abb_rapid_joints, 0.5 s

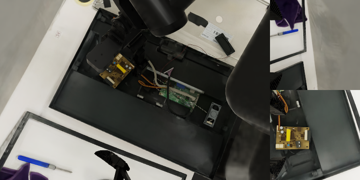R joints -32 -35 66 -117 -7 80 33, 316 -82 71, 5 21 -98, 96 -27 -1, 89. L joints 57 12 3 -144 6 26 -1, 272 226 190, 81 -12 -57, -16 -99 -3, 105. Camera 178 127 980, 8 -16 -98, -91 -42 0
T_ROB_R: MoveAbsJ [-31.9,-34.9,66.3,-116.8,-6.6,79.9,33.1], vmax, fine, tool0;
T_ROB_R: g_MoveTo 89.0;
T_ROB_L: MoveAbsJ [57.5,12.2,3.4,-144.3,6.4,26.5,-0.9], vmax, fine, tool0;
T_ROB_L: g_MoveTo 105.2;

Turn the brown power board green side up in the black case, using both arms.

T_ROB_R: MoveAbsJ [-32.3,-35.2,66.5,-116.8,-7.2,79.7,32.5], vmax, fine, tool0;
